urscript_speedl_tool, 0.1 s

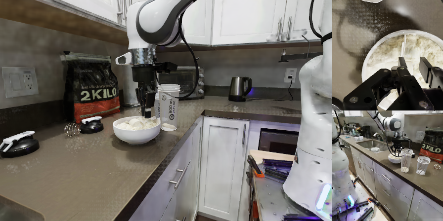R -71 150 591, 4 100 1, 45 -1 -89, 26. Camera 245, 0 23 97, 100 0 0

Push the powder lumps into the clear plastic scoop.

speedl(in_tool([0.001, 0.001, 0.031, 0.00, 0.00, 0.00]), a=5)
rq_move(176)
